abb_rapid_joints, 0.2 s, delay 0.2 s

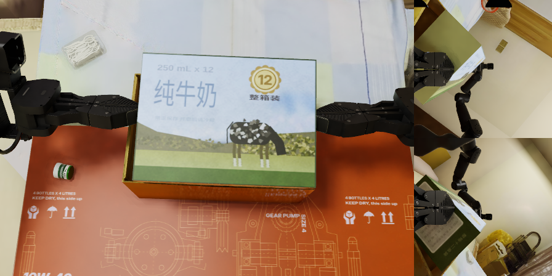R joints -7 -46 1 -98 -57 42 82, 390 -157 223, -6 100 5, 82 8 -56, 0. L joints -17 39 -5 -97 46 49 -81, 403 127 221, -7 -100 0, -82 6 57, 0. Camera 160 -2 845, 31 2 -95, 1 -100 -2
T_ROB_R: MoveAbsJ [-7.3,-45.6,1.3,-97.8,-57.0,42.3,81.7], vmax, fine, tool0;
T_ROB_R: g_MoveTo 0.0;
T_ROB_L: MoveAbsJ [-16.8,38.6,-4.9,-97.0,45.9,48.9,-81.4], vmax, fine, tool0;
T_ROB_L: g_MoveTo 0.0;

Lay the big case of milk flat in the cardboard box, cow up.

T_ROB_R: MoveAbsJ [-4.3,-45.2,-0.5,-102.1,-59.1,41.5,82.2], vmax, fine, tool0;
T_ROB_L: MoveAbsJ [-14.0,37.5,-3.9,-101.7,48.4,48.6,-81.5], vmax, fine, tool0;
